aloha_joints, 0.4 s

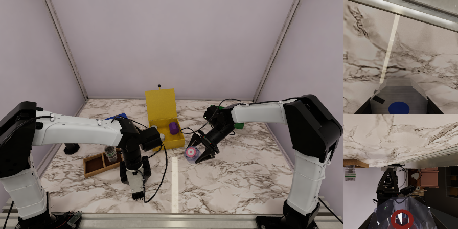R joints 33 110 73 -51 -63 93, 215 -89 117, -46 76 -46, -86 -51 1, 61. L joints -60 104 71 -58 8 105, 142 120 51, -12 -5 -99, -28 96 -2, 58. Camera -163 4 643, 76 -1 -65, 0 -100 2
[-1.043, 1.811, 1.233, -1.021, 0.140, 1.833, 0.62, 0.574, 1.926, 1.274, -0.888, -1.096, 1.623, 0.65]

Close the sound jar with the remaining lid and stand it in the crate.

[-1.049, 1.765, 1.433, -1.127, 0.191, 1.625, 0.18, 0.574, 1.926, 1.274, -0.888, -1.096, 1.623, 0.21]
